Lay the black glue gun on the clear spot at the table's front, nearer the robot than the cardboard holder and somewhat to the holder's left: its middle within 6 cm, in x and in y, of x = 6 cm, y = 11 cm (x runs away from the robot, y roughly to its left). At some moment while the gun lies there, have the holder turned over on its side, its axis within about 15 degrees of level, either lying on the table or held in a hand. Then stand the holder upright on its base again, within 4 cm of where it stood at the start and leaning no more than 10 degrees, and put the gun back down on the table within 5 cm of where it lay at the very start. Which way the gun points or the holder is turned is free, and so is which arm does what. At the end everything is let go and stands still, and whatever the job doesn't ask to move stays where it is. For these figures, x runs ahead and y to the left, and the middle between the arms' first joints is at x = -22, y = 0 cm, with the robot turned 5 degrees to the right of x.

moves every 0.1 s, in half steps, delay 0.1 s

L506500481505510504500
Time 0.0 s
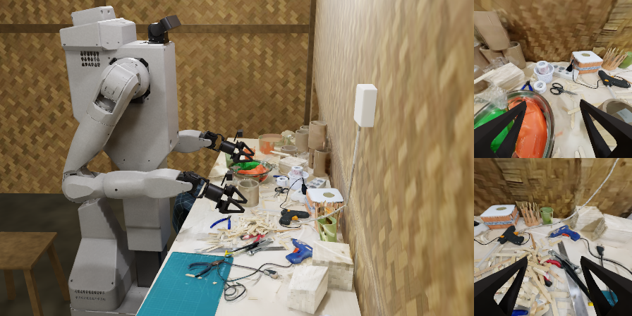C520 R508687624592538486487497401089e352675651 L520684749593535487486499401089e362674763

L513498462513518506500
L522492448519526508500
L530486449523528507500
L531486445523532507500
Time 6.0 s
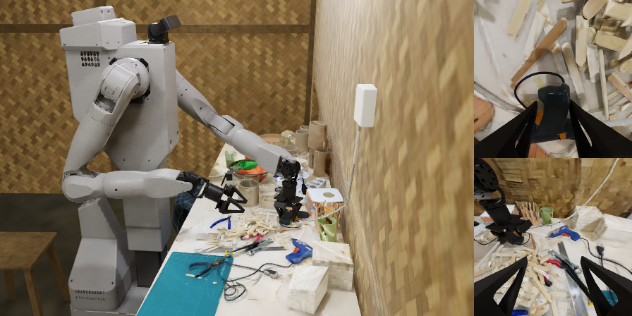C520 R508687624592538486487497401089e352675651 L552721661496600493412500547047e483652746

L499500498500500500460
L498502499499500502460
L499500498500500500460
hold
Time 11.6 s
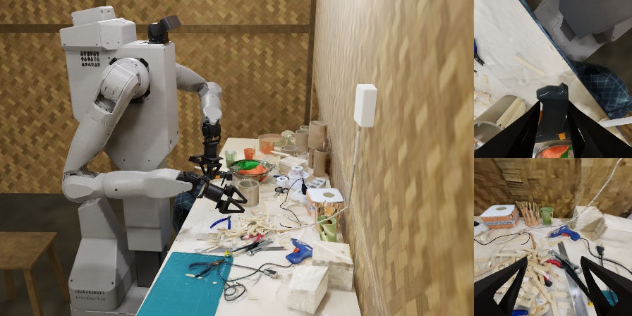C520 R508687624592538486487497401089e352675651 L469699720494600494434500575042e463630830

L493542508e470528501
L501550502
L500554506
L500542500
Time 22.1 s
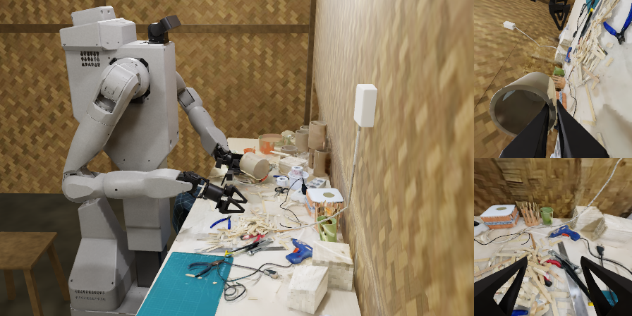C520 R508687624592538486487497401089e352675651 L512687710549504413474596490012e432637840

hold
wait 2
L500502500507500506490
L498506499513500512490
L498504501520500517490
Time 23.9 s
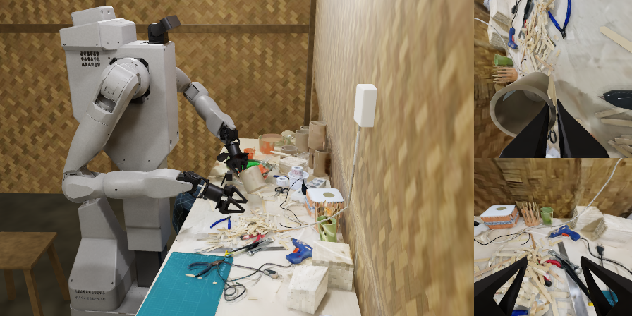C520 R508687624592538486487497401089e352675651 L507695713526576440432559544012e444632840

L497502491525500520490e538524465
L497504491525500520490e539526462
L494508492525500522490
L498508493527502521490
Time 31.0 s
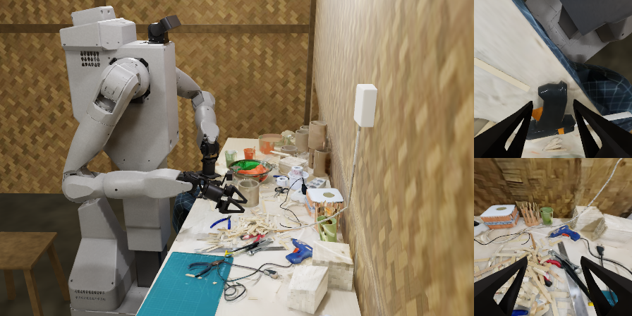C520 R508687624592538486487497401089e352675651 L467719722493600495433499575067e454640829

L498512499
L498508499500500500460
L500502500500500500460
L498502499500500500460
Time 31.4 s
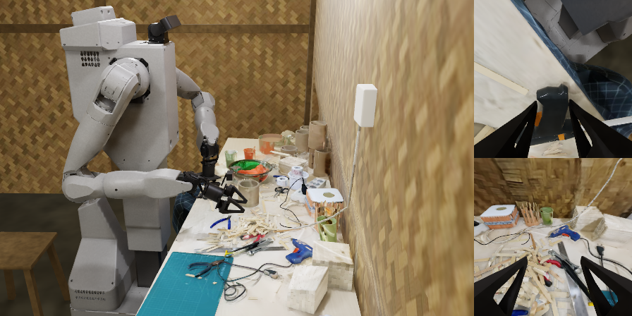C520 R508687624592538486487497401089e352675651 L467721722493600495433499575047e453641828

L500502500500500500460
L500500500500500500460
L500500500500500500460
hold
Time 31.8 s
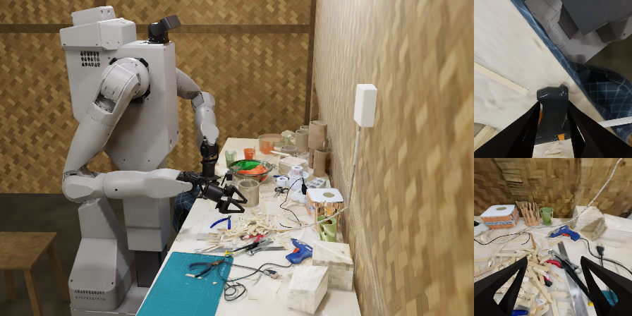C520 R508687624592538486487497401089e352675651 L467721722493600495433499575042e453641828

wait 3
L500492500
L500482500
L500468500
L500458500
L508440502
L511426503
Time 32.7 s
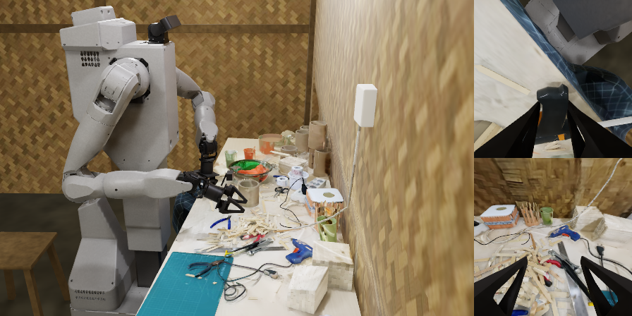C520 R508687624592538486487497401089e352675651 L465715721492600495434499575042e454640829

L508410502
L508402500
L530410484499496498490
L553422470499494498490e540494477
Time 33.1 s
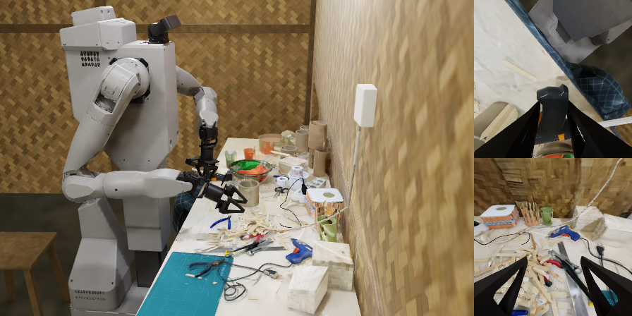C520 R508687624592538486487497401089e352675651 L466699721492600495434498575042e458635830

L568454456499494498490
L566480449497494497490
L559496451498494499490
L538494472
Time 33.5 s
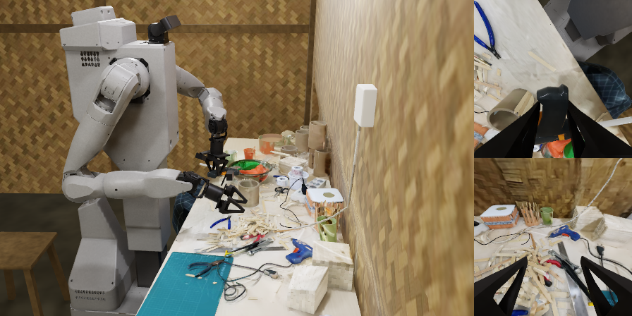C520 R508687624592538486487497401089e352675651 L478692713493600495430499572042e465636823

L543492469498494499490
L551494461500494500490e543494463
L568496454501492498490e552492453
L551486463497496495490
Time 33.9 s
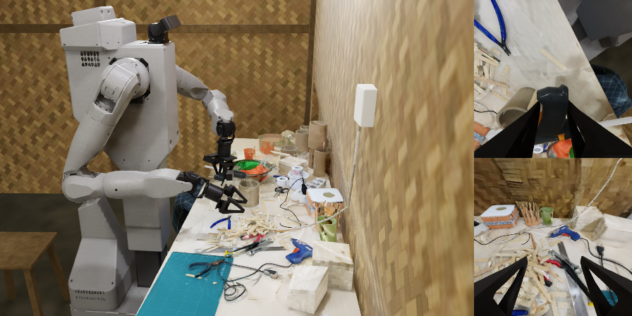C520 R508687624592538486487497401089e352675651 L486693708492600496427497569042e471638817

L546486466497496497490
L550494465500494500490
L563498456500492500490
L545490463e535486467
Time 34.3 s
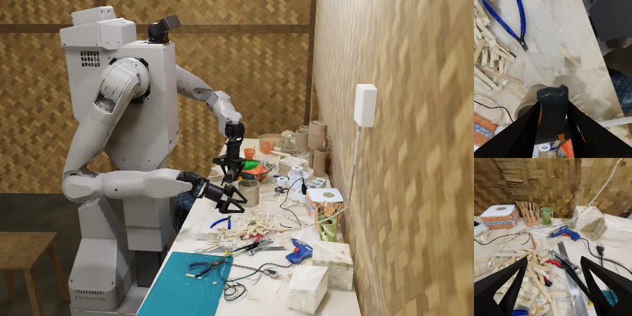C520 R508687624592538486487497401089e352675651 L496693701493600495425498566042e477637810

L542488465498496499490e537482467
L554490466502494501490
L574492455501490496490
L547488462497496495490
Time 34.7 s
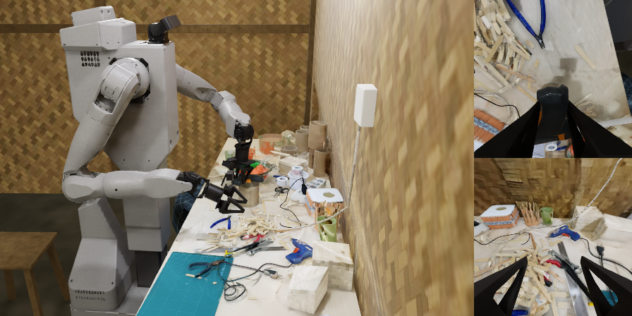C520 R508687624592538486487497401089e352675651 L506693694492600495422497563042e483636802

L538488463497496497490
L549494463500494500490e531486459
L569494458500492500490e536482450
L550484465
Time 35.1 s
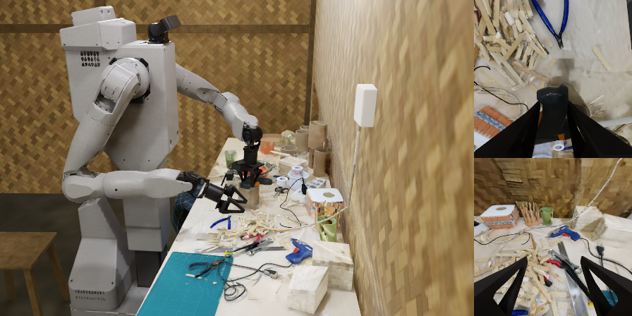C520 R508687624592538486487497401089e352675651 L515693687493600495420497559042e488636794

L545484463497496497490
L547494462500494500490
L562496454500492500490
L543486463e524482461
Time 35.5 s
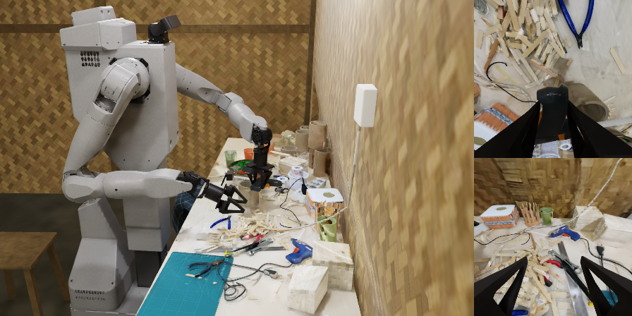C520 R508687624592538486487497401089e352675651 L524693681494600495417498555042e492635786

L543484463498498499490e526478464
L553488462500496500490
L570492456499492496490
L542488465
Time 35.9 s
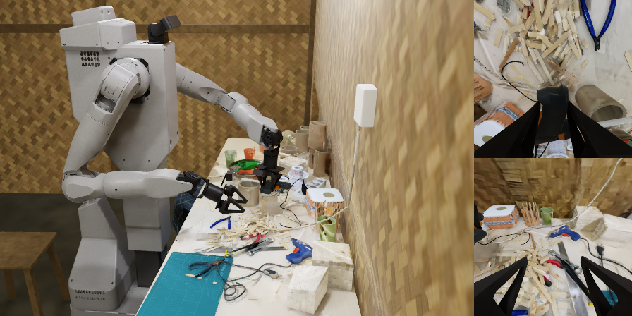C520 R508687624592538486487497401089e352675651 L534693674494600494415497552042e496633777

L538496463498498499490
L549508463500496500490
L565512457501492498490
L539498468
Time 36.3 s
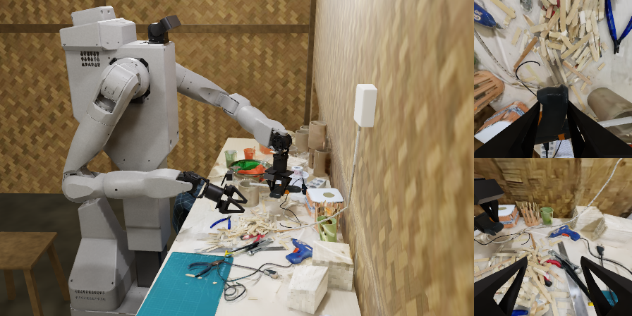C520 R508687624592538486487497401089e352675651 L543695668494600494413498549042e498633768

L525516472498498499490
L523542478
L530562482498496499490e492514456
L512566487
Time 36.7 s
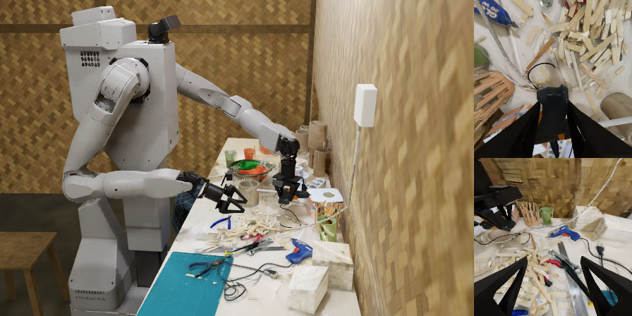C520 R508687624592538486487497401089e352675651 L551701663496600493412500548042e498634759

L500558492
L498546493
L499538498
L501524496
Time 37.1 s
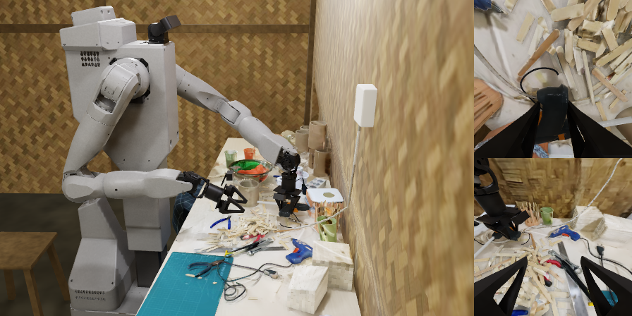C520 R508687624592538486487497401089e352675651 L551714662495600493412499547042e495638754

L503518497
L501516496
L501514496
L501510496
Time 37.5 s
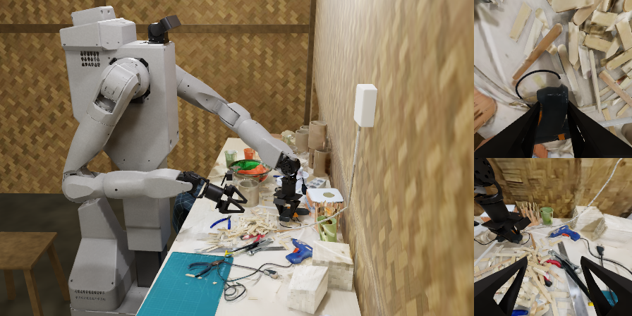C520 R508687624592538486487497401089e352675651 L551718662495600493412499547042e494640753

L501508496
L501510496
L501512496
L506504495
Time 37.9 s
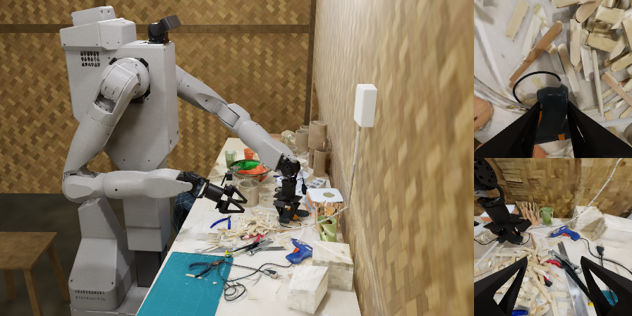C520 R508687624592538486487497401089e352675651 L551720662494600494412498547042e493640752

L506502495
L506502495
L506502495
L506502495
L505502497
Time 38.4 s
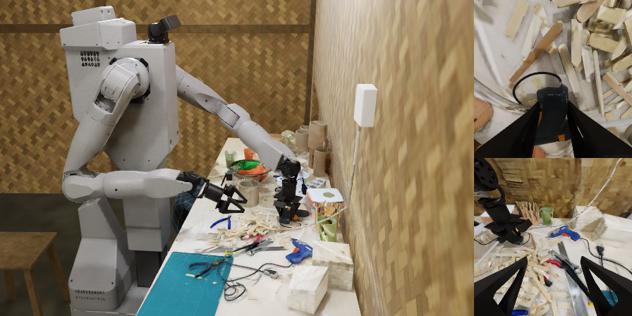C520 R508687624592538486487497401089e352675651 L551720661494600494412498547042e493640751

L503502497
hold
hold
hold
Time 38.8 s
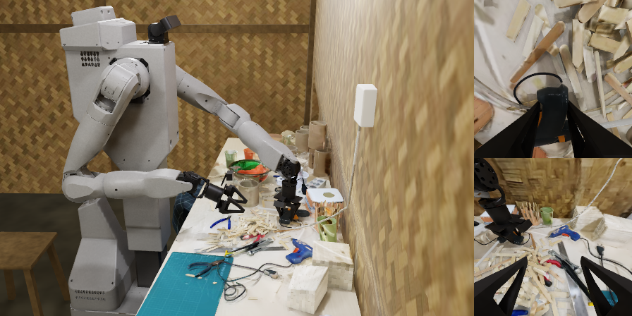C520 R508687624592538486487497401089e352675651 L551720661495600493412499547042e493640751

hold
hold
L500500500500500500520
L500500500500500500520
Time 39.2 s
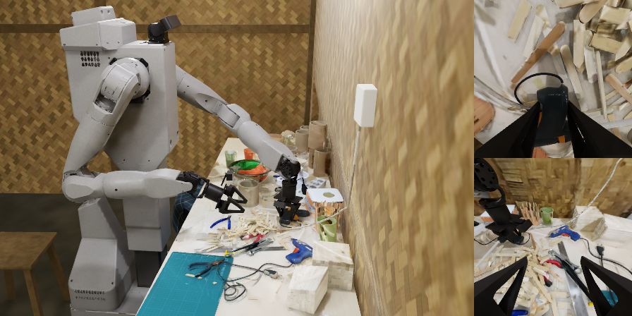C520 R508687624592538486487497401089e352675651 L551720661495600493412499547043e493641751

L499500502502500501518
L494498505
L499498502
hold
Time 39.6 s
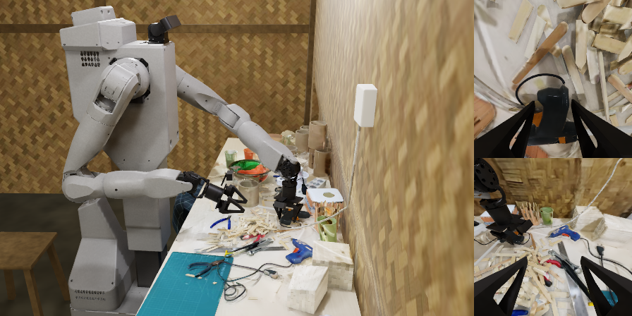C520 R508687624592538486487497401089e352675651 L551721660496600492412500548060e493641751

hold
L501482504
L501464504
L505432506
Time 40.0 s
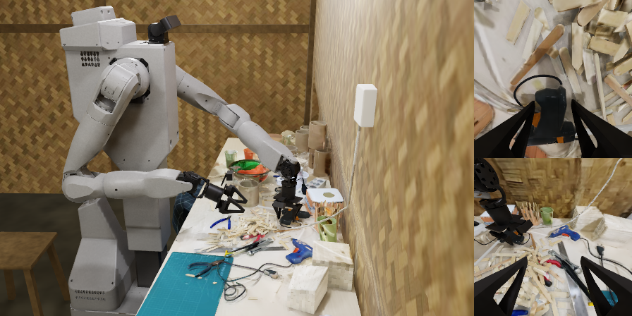C520 R508687624592538486487497401089e352675651 L550720660495600493412499548060e494640751

L513410512
L520400517
L519400514
L511424512
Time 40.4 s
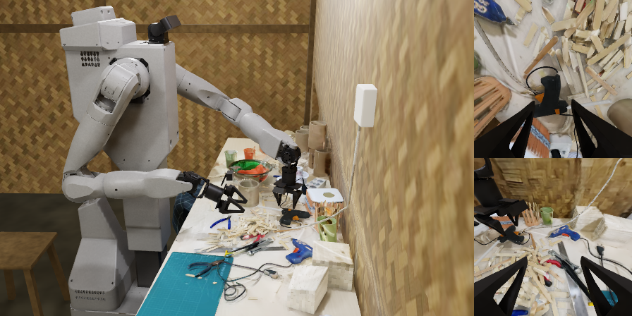C520 R508687624592538486487497401089e352675651 L551703661495600493412499548060e498634756

L508444509
L507472506
L503492505
L499500504
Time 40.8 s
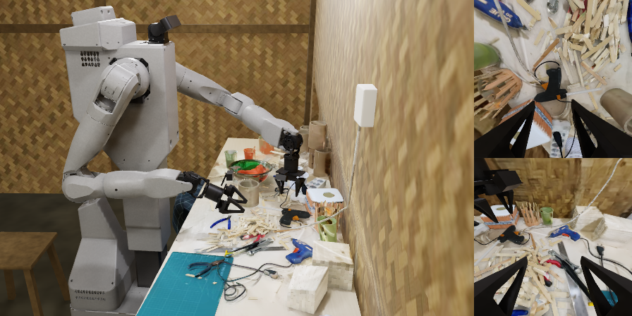C520 R508687624592538486487497401089e352675651 L553693662497600493413500548060e500629759

L499502504
L501502504
L500502506
L499502504
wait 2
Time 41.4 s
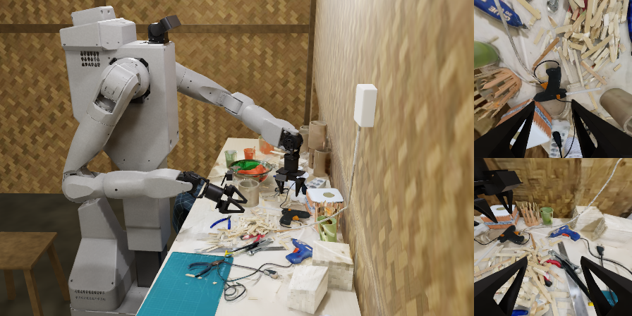C520 R508687624592538486487497401089e352675651 L553693662496600493412500548060e500629759

hold
hold
hold
hold
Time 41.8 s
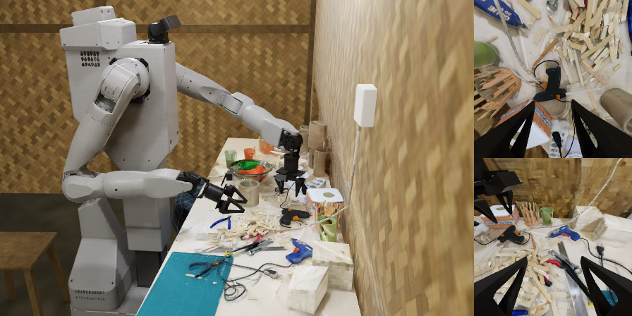C520 R508687624592538486487497401089e352675651 L553693662496600493412500548060e500630759

hold
hold
hold
hold
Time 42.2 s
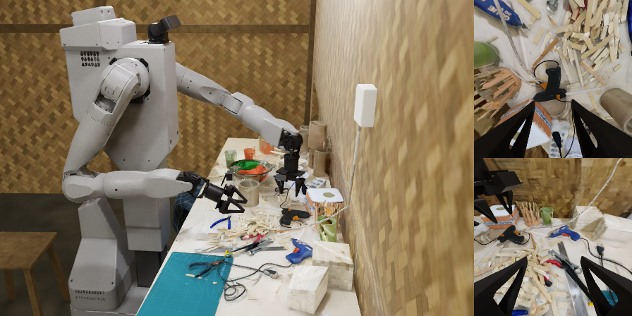C520 R508687624592538486487497401089e352675651 L553693662496600493412500548060e500630759

hold
hold
hold
hold
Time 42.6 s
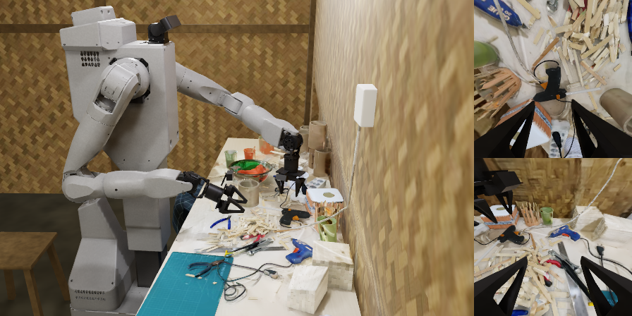C520 R508687624592538486487497401089e352675651 L553693662496600493412500548060e500630759

done
